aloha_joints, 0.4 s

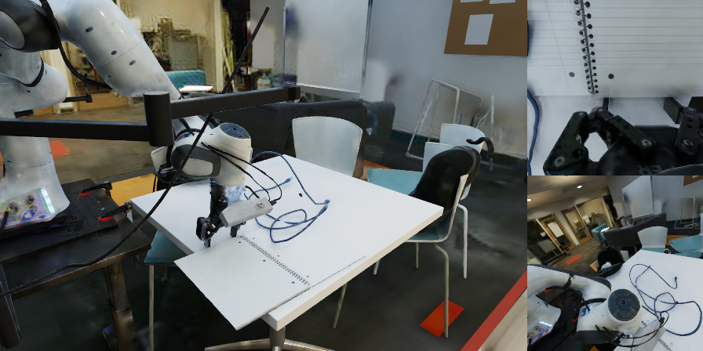R joints -86 45 33 -120 -26 144 -124, 351 -372 4, 1 24 -97, -100 5 0, 79. Camera -108 -1094 534, 60 71 -37, 76 -65 -1
[-1.494, 0.780, 0.572, -2.086, -0.458, 2.515, -2.158, 0.90]

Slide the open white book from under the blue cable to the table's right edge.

[-1.510, 0.860, 0.545, -1.949, -0.485, 2.443, -2.258, 0.90]
